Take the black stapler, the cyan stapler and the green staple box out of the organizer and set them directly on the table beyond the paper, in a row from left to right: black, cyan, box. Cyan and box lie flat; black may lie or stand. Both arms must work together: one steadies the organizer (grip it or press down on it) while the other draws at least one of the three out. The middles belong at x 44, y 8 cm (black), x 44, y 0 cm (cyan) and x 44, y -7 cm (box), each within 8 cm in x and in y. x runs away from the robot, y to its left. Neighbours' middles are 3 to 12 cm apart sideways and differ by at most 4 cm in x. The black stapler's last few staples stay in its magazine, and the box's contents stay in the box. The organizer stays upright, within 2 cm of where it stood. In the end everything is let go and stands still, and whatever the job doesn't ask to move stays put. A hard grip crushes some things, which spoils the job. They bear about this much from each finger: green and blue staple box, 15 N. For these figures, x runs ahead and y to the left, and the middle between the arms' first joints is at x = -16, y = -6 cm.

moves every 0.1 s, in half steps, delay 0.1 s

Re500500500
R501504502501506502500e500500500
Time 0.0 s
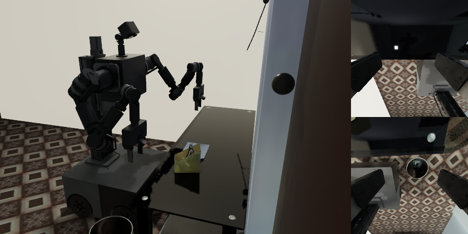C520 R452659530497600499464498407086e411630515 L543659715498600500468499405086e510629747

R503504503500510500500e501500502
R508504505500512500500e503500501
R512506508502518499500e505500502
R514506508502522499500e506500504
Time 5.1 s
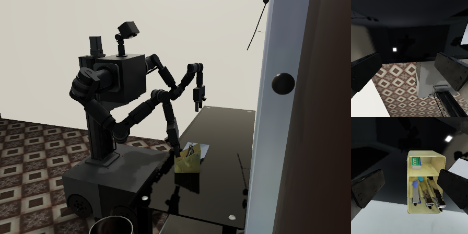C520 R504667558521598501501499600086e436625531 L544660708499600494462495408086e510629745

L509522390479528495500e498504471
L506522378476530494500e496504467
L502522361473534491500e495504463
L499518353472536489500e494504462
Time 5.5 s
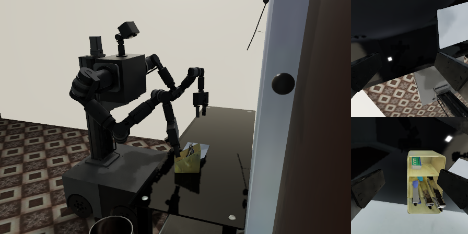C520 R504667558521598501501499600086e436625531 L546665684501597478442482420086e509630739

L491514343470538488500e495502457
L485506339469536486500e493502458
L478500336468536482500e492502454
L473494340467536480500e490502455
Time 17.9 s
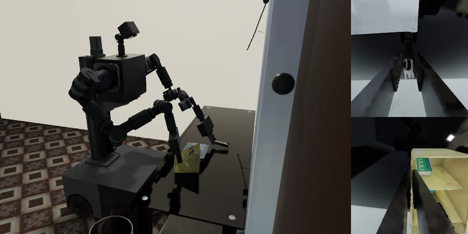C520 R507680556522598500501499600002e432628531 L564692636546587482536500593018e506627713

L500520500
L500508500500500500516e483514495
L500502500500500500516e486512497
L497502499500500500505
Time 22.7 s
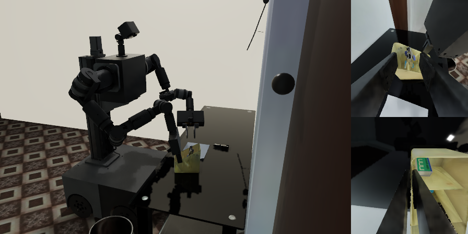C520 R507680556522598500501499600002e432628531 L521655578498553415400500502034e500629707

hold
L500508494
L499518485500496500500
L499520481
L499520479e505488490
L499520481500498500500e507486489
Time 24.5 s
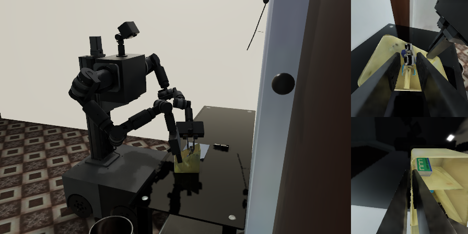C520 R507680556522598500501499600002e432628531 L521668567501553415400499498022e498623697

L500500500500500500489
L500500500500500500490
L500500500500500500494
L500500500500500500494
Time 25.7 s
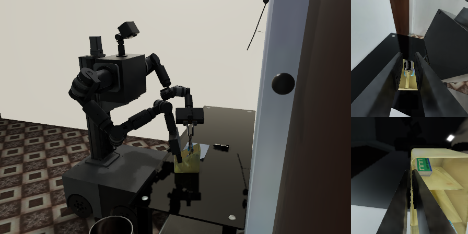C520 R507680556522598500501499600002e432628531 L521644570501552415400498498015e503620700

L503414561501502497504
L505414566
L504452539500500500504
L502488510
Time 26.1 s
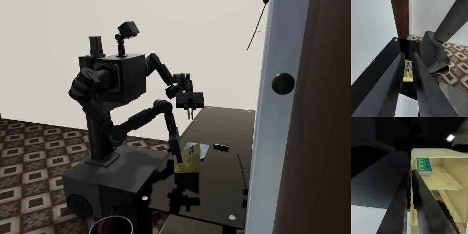C520 R507680556522598500501499600002e432628531 L521626581501552415400500499009e511616707

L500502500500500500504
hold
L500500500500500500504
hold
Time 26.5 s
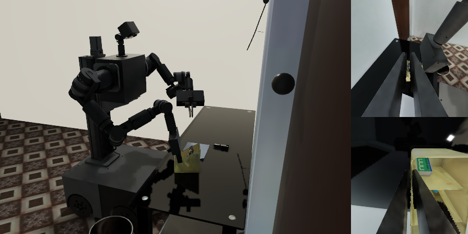C520 R507680556522598500501499600002e432628531 L522625582501552415400500499003e511616707

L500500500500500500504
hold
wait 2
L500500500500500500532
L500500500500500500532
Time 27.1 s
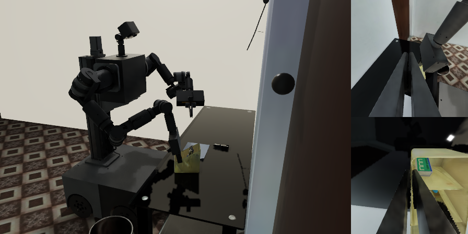C520 R507680556522598500501499600002e432628531 L522625582501552415400500499009e511616707

L500500500500500500514
hold
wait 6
L504532492e486518497
L506608481e453558494
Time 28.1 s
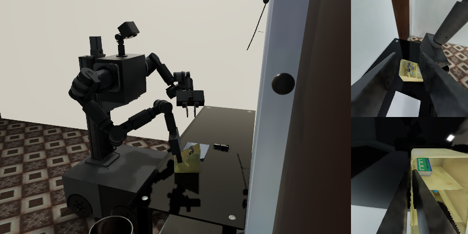C520 R507680556522598500501499600002e432628531 L522626581501552415400500499033e510617707

L497670480e426582495
L487648488e435566498
L489566498e470528500
L497510499
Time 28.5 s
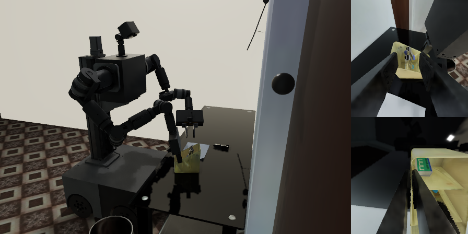C520 R507680556522598500501499600002e432628531 L521655579500554416400499499033e499629707

hold
hold
hold
L502510493
L501518487
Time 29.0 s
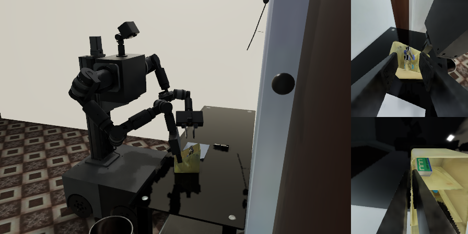C520 R507680556522598500501499600002e432628531 L521656578500553415400499499033e499630707

L501520485
L501516485e511486496
L501514487e514486497
L503514490
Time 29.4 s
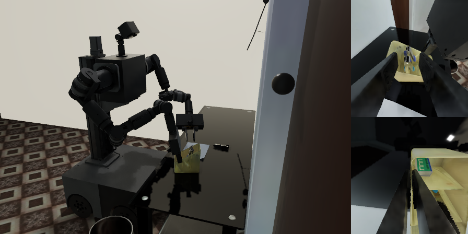C520 R507680556522598500501499600002e432628531 L521659575500553415400499499033e499628705

L499510492
L499508492
L501508491
L502510493
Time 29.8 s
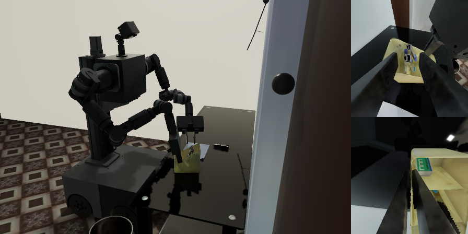C520 R507680556522598500501499600002e432628531 L521662574501553415400499499033e499627704

L500508494
L500506494
L500506494e508490497
L500506496e508490497
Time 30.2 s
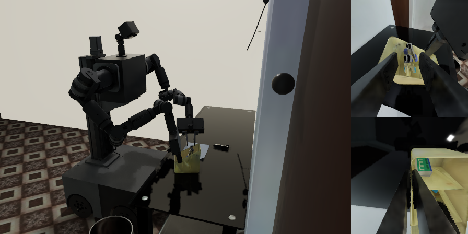C520 R507680556522598500501499600002e432628531 L521663572500553415400499499033e499626702

L502506495
L500504496
L499504496
L500504496
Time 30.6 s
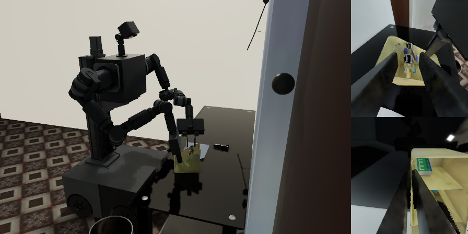C520 R507680556522598500501499600002e432628531 L522665571501553415400499499033e500625702

L500504496
L501504497
L499504498
L499502498
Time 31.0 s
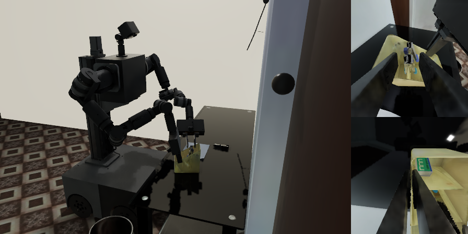C520 R507680556522598500501499600002e432628531 L522666571501553415400499499033e499624701

L500502496
L501504497
L501504497
L499504498
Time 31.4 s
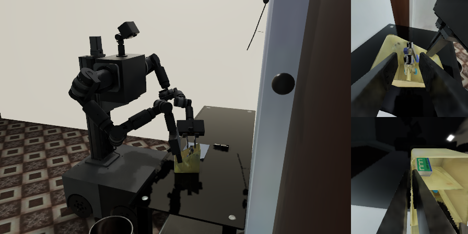C520 R507680556522598500501499600002e432628531 L522666570501553415400499499033e499624700

L499504496
L501502497
hold
hold
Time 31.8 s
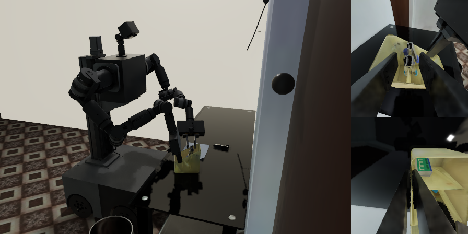C520 R507680556522598500501499600002e432628531 L522667569501553415400499499033e499624700

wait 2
L500502500500500500494
L500500500500500500494
L500500500500500500488
L500500500500500500488
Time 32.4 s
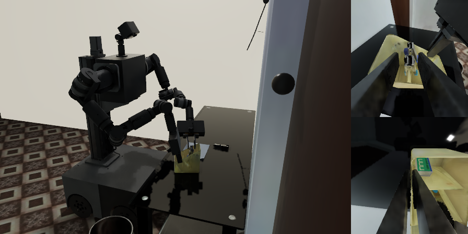C520 R507680556522598500501499600002e432628531 L522667569501553415400499499026e499624699

L500500500500500500488
L500500500500500500489
L500500500500500500490
L500500500500500500494
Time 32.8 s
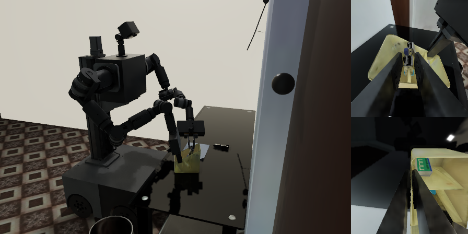C520 R507680556522598500501499600002e432628531 L522667569501553415400499499017e499624699

L500500500500500500494
L500500500500500500494
L500500500500500500504
hold
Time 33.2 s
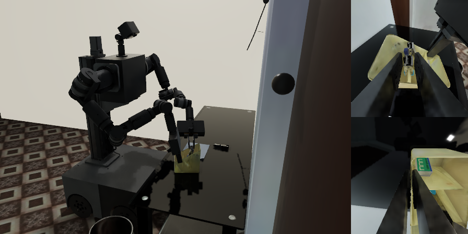C520 R507680556522598500501499600002e432628531 L522667569501553415400499499017e499624700

hold
L498486501
L499472503
L501450504
L502432506
L502414506
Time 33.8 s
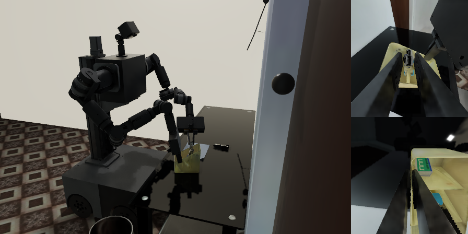C520 R507680556522598500501499600002e432628531 L522661570500553415400498499017e500623700

L503404508
L502402527
L502408546
L504412558
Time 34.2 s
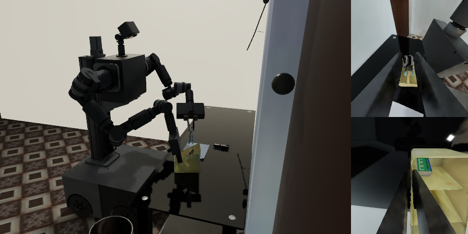C520 R507680556522598500501499600002e432628531 L522639574500553415400499499017e506619703

L505414564e543478542
L504452539e529482528
L502488512
hold
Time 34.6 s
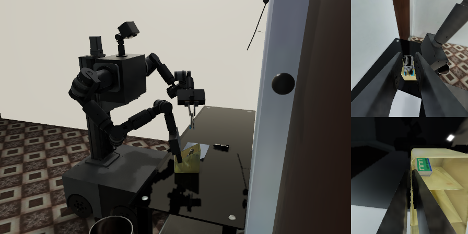C520 R507680556522598500501499600002e432628531 L523624584501552415400500499017e512615709

hold
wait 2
L502504499501500497500e499498498
L506510500502502495500e499500498
L511518500504504488500e497500497
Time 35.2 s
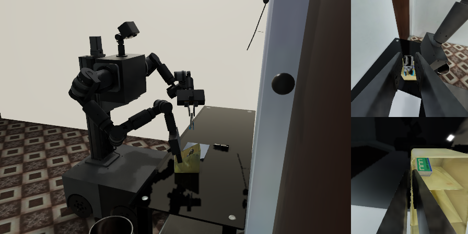C520 R507680556522598500501499600002e432628531 L523625584501553415400501499018e512616709

L514528503506506483500e497502497
L521536505511508477500e496502495
L524542506513508472500e493504494
L526548507514510469500e493506494
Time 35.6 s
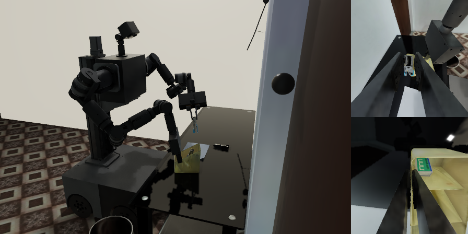C520 R507680556522598500501499600002e432628531 L527632584505557418401516504018e512616708

L529556510517514466500e493506494
L533562514520518463500e492506495
L532562516522520460500e492506495
L533566520523522459500e492508495
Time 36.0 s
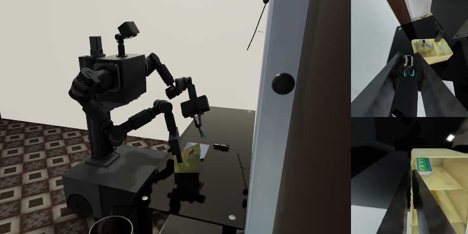C520 R507680556522598500501499600002e432628531 L534644587513566426411540520018e510617707

L534568524527524458500e491508493
L536568527529526457500e488508492
L534564530529528457500e489508493
L533566532533530458500e489508493
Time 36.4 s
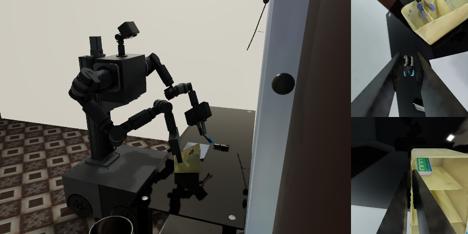C520 R507680556522598500501499600002e432628531 L541659592523574437434559545018e508619705

L532564535536532459500e490506489
L530560536535532462500e488506492
L529556538536532463500e489508493
L529554538538534465500e488506492
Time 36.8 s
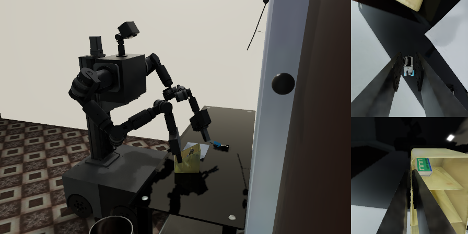C520 R507680556522598500501499600002e432628531 L548672600533580450467559574018e506620703

L527548539537534467500e490506491
L525542538536534470500e492506495
L522540537536532472500e491504493
L519534535536530476500e490504491
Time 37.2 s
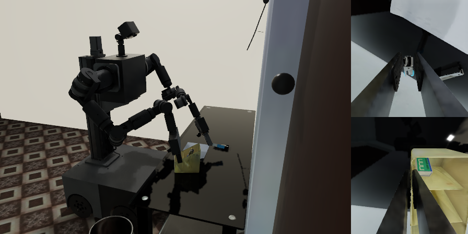C520 R507680556522598500501499600002e432628531 L554683609542583464501539592018e503621702

L518528532531528480500e492504495
L514524527527526481500e492504496
L513522525526522484500e492504496
L512518521523518487500e493502494
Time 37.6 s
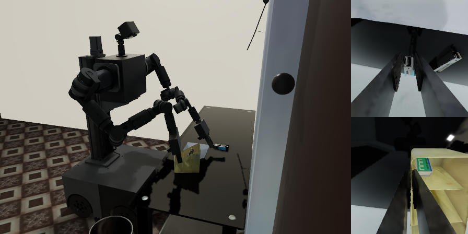C520 R507680556522598500501499600002e432628531 L558689615549583474525515596018e502622701

L509512518518514491500e495502498
L507506512512512493500e497502499
L503504508507506495500e498502501
Le500500500
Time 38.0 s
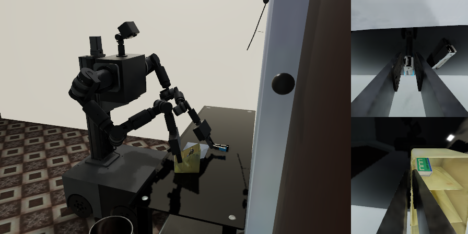C520 R507680556522598500501499600002e432628531 L559691618552583479535502593017e501623700

hold
hold
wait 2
L500512500
L500524500
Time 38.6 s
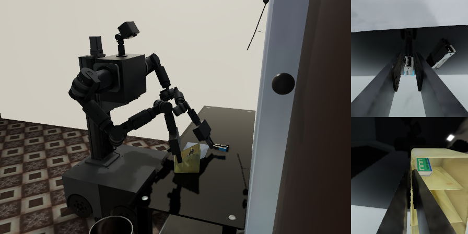C520 R507680556522598500501499600002e432628531 L559692619552583480536500593017e500623700

L499520498
L499508498500502500517e485510495
L500500500500500500517e486510497
L500500500500500500506
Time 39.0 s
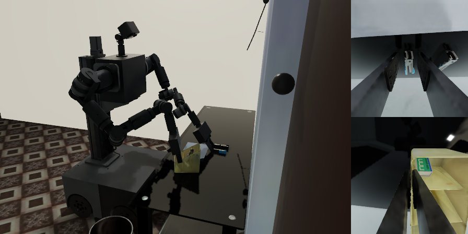C520 R507680556522598500501499600002e432628531 L560695619553583480536500593031e499624699

hold
hold
hold
L489470504
L477440508
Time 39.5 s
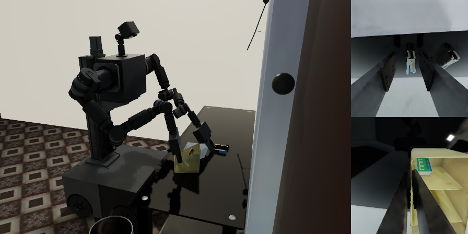C520 R507680556522598500501499600002e432628531 L560695619553583479536501593034e498624699

L493428533
L511422553
L518418555e516512537
L519420557e514506531
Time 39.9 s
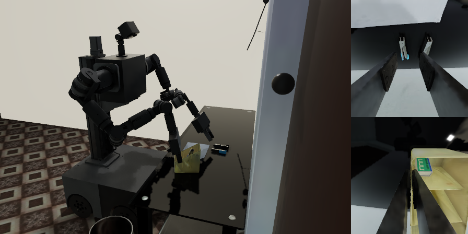C520 R507680556522598500501499600002e432628531 L558678626552583479537500593034e502627707

L518426561
L517422558
L519418557
L519418557
